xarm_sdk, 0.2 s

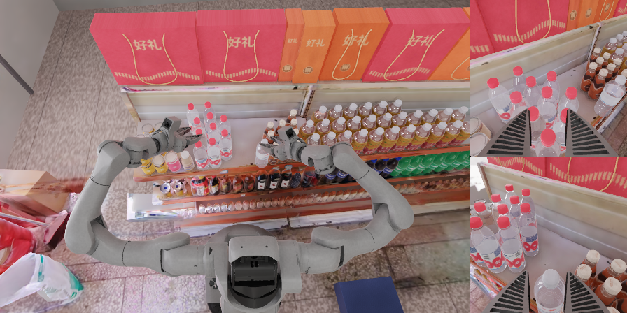R 519 -98 238, 62 45 -64, 58 -81 -1, 53. L 521 215 310, 63 -44 -63, -57 -82 0, 52. Camera -140 42 1267, 50 0 -87, -1 -100 -1
right.set_servo_cartesian([518.7, -97.8, 237.6, -179.4, -50.0, 35.0])
right.set_gripper_position(379)
left.set_servo_cartesian([520.6, 214.6, 309.6, 179.7, -50.7, -34.7])
left.set_gripper_position(371)

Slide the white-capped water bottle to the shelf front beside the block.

right.set_servo_cartesian([521.0, -99.6, 237.3, -180.3, -50.1, 35.4])
right.set_gripper_position(378)
left.set_servo_cartesian([518.8, 215.9, 306.6, 180.0, -50.2, -34.9])
left.set_gripper_position(381)
